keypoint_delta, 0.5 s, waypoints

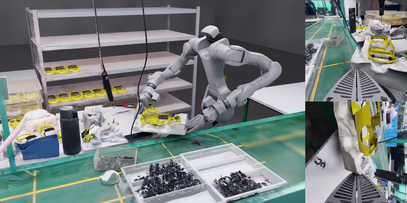R -107 746 1750, -37 56 -74, -25 -83 -50, 0. L 206 723 1561, -86 50 -10, -11 2 99, 0. Camera 814, 0 34 94, 100 0 0

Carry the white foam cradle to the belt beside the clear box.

R502496424528499486531499485 L530497487500496474506496474
